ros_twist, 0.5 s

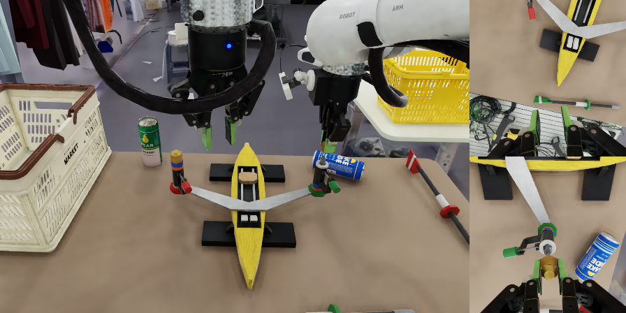R 574 -207 174, 0 0 -100, 100 7 0, 25. L 371 22 307, 0 0 -100, 40 -92 0, 31. Camera -93 -8 585, 83 1 -56, 2 -100 2

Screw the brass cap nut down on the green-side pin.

right_twist: {linear: {x: -0.002, y: 0.009, z: -0.017}, angular: {x: 0.00, y: 0.01, z: 0.03}}
right_gripper: {position: 0.000}
left_twist: {linear: {x: 0.000, y: 0.000, z: 0.000}, angular: {x: 0.00, y: 0.00, z: 0.00}}
left_gripper: {position: 0.031}
